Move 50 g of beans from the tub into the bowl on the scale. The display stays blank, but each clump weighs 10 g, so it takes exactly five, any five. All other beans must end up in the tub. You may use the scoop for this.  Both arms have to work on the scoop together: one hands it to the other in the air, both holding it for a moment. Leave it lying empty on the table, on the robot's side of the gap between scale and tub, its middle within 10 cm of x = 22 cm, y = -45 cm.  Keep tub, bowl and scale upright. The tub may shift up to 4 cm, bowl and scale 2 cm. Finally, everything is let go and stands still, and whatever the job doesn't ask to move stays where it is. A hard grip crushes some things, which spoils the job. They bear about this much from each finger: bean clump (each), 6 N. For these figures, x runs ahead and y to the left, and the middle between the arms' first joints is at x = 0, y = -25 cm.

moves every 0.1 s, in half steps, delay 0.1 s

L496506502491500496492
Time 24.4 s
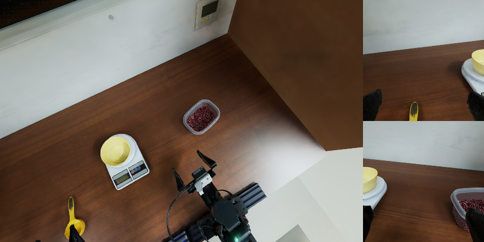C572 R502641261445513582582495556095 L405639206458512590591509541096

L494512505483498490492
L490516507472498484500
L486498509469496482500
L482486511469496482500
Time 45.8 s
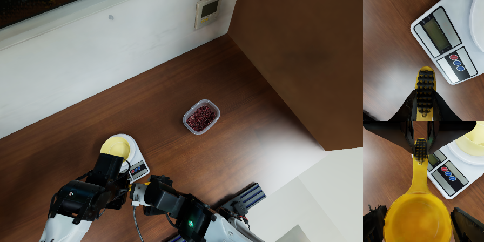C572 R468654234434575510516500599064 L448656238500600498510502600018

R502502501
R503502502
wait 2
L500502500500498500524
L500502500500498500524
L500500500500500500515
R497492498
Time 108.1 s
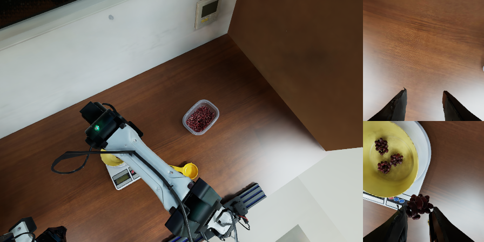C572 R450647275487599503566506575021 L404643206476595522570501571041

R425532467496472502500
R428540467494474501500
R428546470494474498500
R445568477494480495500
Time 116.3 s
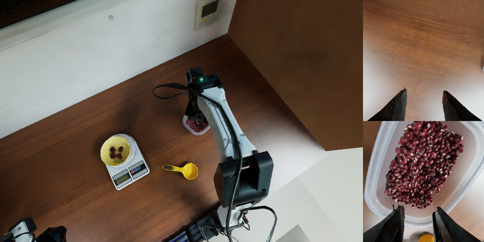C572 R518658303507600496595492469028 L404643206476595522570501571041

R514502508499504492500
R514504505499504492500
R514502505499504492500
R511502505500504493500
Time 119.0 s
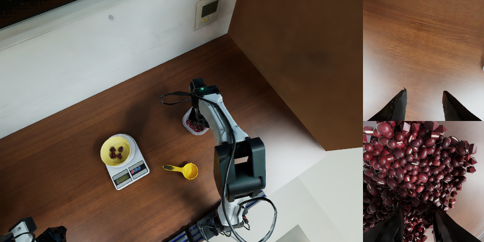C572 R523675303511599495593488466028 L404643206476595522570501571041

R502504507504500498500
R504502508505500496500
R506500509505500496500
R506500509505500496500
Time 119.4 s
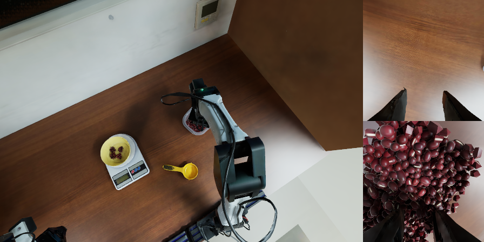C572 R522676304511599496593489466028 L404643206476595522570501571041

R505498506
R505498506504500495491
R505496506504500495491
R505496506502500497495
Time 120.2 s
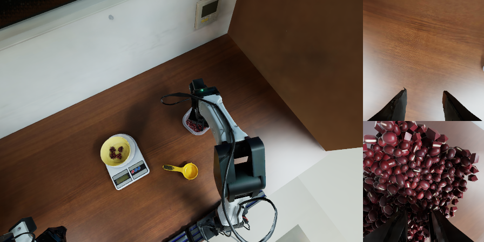C572 R523676304512599498593488466020 L404643206476595522570501571041

R482388507502500504500
R470356510507488508500
R461348513515478511500
R462388507515478511500
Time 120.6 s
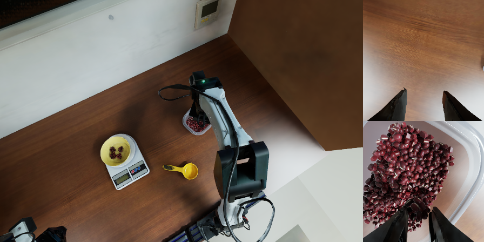C572 R523663304513599494594486468020 L404643206476595522570501571041

R470430508513484509500
R479462502506492509500
R482474497502496507500
R483474500504496508500
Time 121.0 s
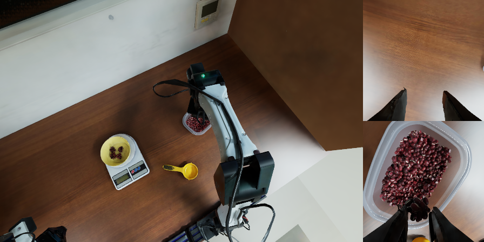C572 R521655305512599499596488474020 L404643206476595522570501571041

R483476500504498508500
R484478501504498508500
R488480499504498505500
R493484500
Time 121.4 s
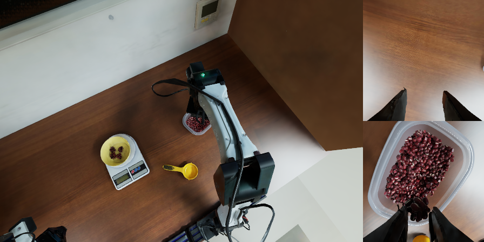C572 R519653305510599500596490475020 L404643206476595522570501571041

R497490500
R500496500
hold
hold
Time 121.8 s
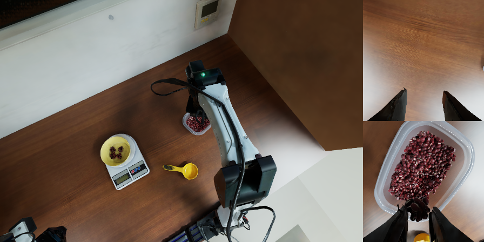C572 R518652305509600501596492475020 L404643206476595522570501571041

hold
R486502492500496500500
R469500488502492501500
R445502477503488502500
R433506466502484501500
R426512466502484501500
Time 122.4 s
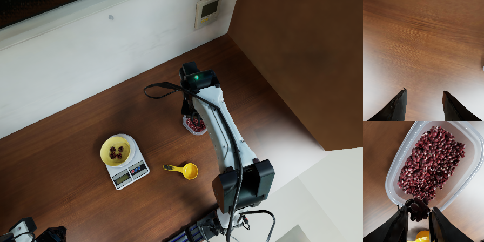C572 R512650303508600503598493481020 L404643206476595522570501571041

R426514466502486501500
R428514467502488504500
R429512465502488504500
R428512467502488504500
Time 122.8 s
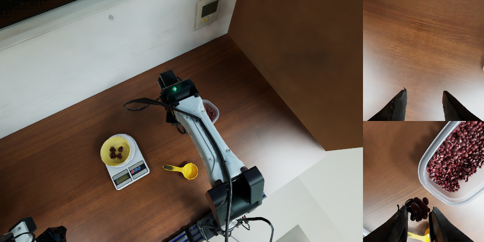C572 R499650298506600507600495493020 L404643206476595522570501571041

R428512467503488502500
R428514467503488502500
R429514465502488501500
R430514467502488501500
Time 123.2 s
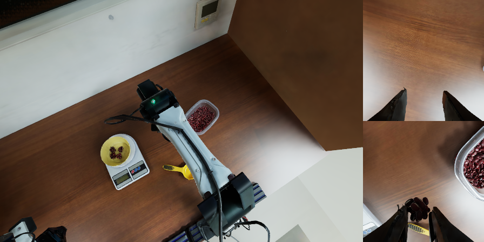C572 R485650292503599510600497505020 L404643206476595522570501571041

R428512470503488502500
R426512476505488504500
R422512478505488504500
R420512481505488504500
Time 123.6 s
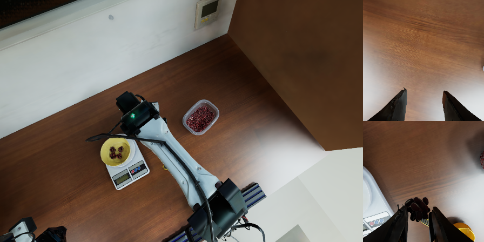C572 R473649285499599512599499516020 L404643206476595522570501571041

R420518481504488501500
R420528481503488500500
R421532482502488497500
R423532483502488497500
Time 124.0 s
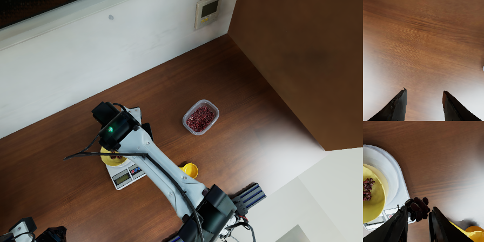C572 R459647280494599515596502527020 L404643206476595522570501571041

R423530483504488498500
R425530480505488496500
R424532482505486496500
R426538483504486495500
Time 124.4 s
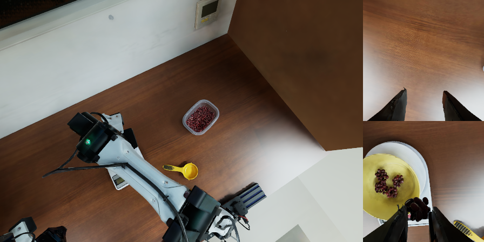C572 R445647275489598517593504537020 L404643206476595522570501571041

R429544485505488494500
R448568497503492492500
R466582505503496490500
R481582516503498490500
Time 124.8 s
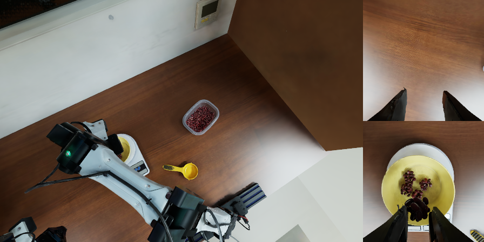C572 R434649271485597518589506544020 L404643206476595522570501571041

R494582518501500488500
R501580516501500488500
R508582513499502487500
R512580514498502486500
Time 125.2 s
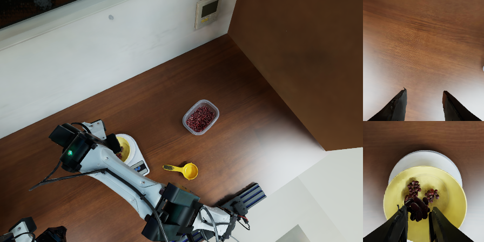C572 R430654273483597520589506545020 L404643206476595522570501571041

R512578514498502486500
R513568512498502486500
R515568513498502486500
R514568515498502486500
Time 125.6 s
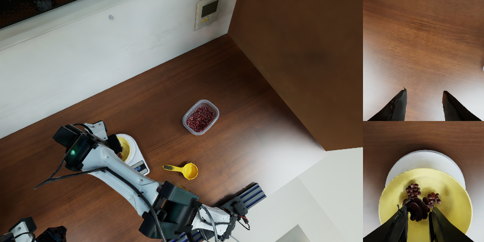C572 R430657273483597519589506546020 L404643206476595522570501571041

R514572515498502486500
R517572515498502486500
R517566515499504487500
R518560513498504489500
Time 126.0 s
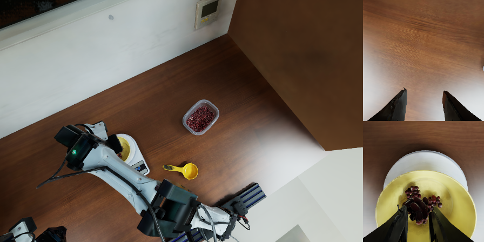C572 R429659273484597519588506547020 L404643206476595522570501571041

R518556513498504489500
R518554513497504488500
R518550513498504489500
R516550512498504489500
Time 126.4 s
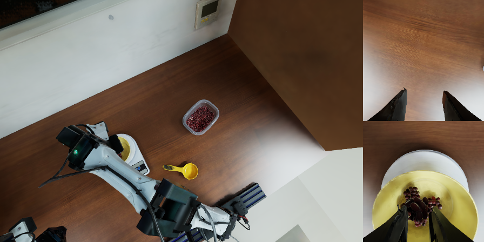C572 R430661273484597519588505546020 L404643206476595522570501571041

R515544511498504489508
R510530507499502492508
R505514504501500496505
hold
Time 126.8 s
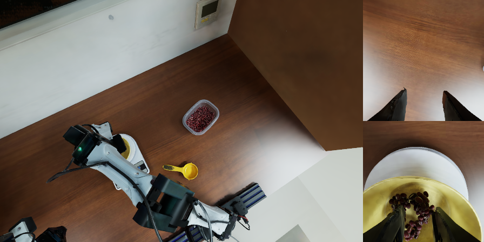C572 R431667275489598518589502545027 L404643206476595522570501571041

hold
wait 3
R494488501502500504500
R488480503504500508500
R495434494504500508500
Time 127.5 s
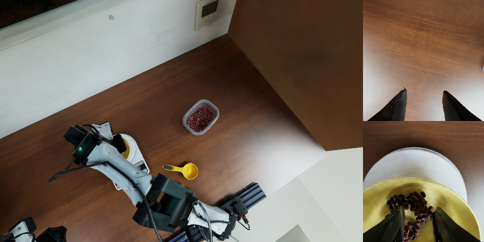C572 R431667275489598519589501545027 L404643206476595522570501571041

R506392482504500505500
R525374476509490511500
R531366481520480527500
R553388472524468528500
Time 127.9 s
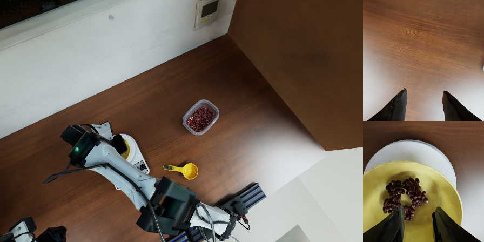C572 R435659273490598519588500547027 L404643206476595522570501571041

R568422468523460522500
R578454465521458515500
R582468466518456513500
R554470473510466510500
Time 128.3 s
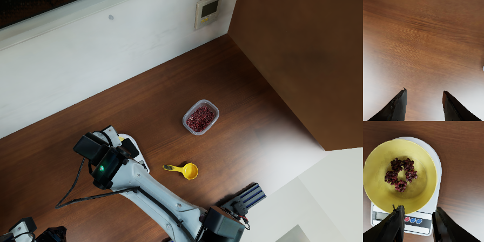C572 R447649269474592528579503562027 L404643206476595522570501571041

R550464469511464513533
R546466467513462517533
R544472467508468513516
R536466472509470514500
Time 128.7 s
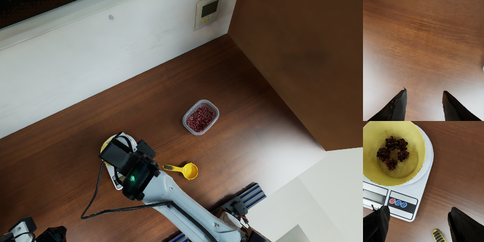C572 R458647265467590530568501573059 L404643206476595522570501571041

R529472474509470514500
R533476472508472513500
R525474476506474512500
R513474479503480512500
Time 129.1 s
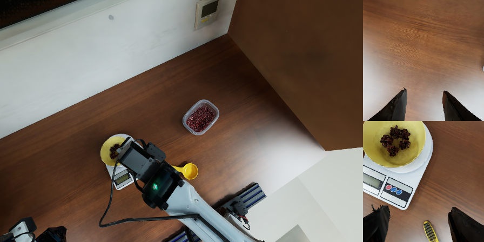C572 R465645262460587530559499580059 L404643206476595522570501571041

R509478481503482512500
R506480482503484512500
R509478481503484512500
R506478482503484512500
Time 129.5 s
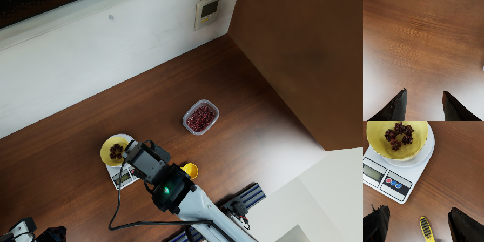C572 R468645261457585529554498584059 L404643206476595522570501571041

R507478483503484512500
R506480482502486511500
R501480486502488511500
R495480486500490510500
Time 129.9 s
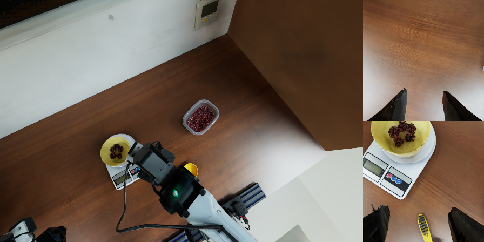C572 R471644260454584529550498587059 L404643206476595522570501571041

R493482490499492509500
R493484490499494509500
R493484490499496509500
R493484490499496509500
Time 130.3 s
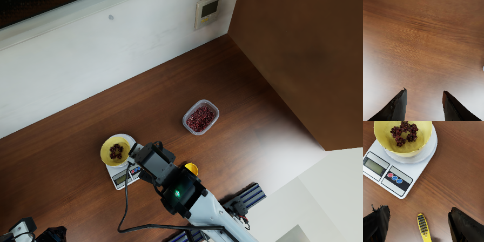C572 R471643260452583528548498588059 L404643206476595522570501571041

R493486492500496507500
R495492494
R497496498
hold
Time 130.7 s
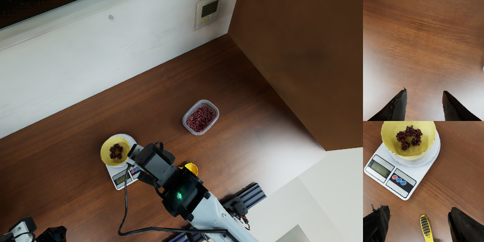C572 R470642259449582527547500588059 L404643206476595522570501571041

hold
hold
hold
hold
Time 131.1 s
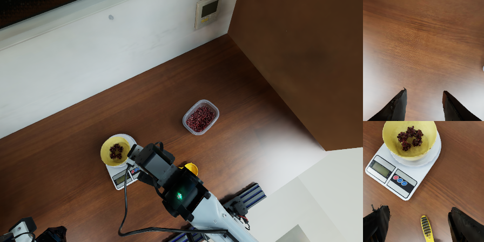C572 R470642258449582527546500589059 L404643206476595522570501571041

hold
hold
hold
hold
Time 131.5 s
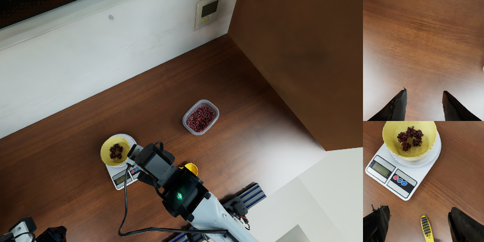C572 R470641258449582527546500589059 L404643206476595522570501571041

hold
hold
hold
hold
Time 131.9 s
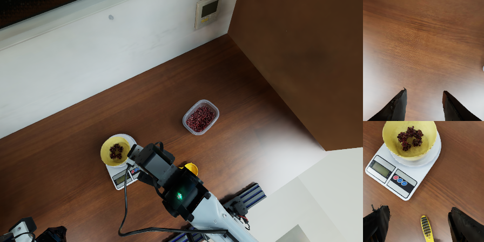C572 R470641258449582527546500589059 L404643206476595522570501571041

hold
hold
hold
hold
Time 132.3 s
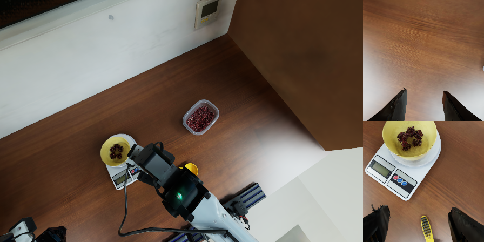C572 R470641258449582527546500589059 L404643206476595522570501571041

done
